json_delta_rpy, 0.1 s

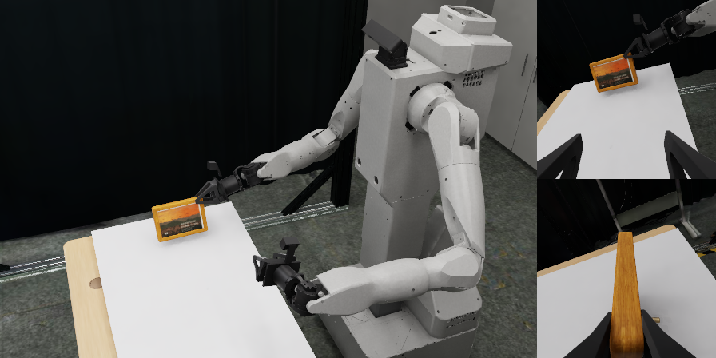R 693 -149 129, 97 7 -21, -1 -93 -37, 21. L 617 306 224, 15 -98 -14, -95 -10 -31, 62. Base. Head 0 45. Camera 1042 1461 1328, -29 -77 -56, -94 35 0

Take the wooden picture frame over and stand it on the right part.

{"right": {"position": {"x": -0.5, "y": 0.0, "z": -2.5}, "grip": 0.00}, "left": {"grip": 0.70}}
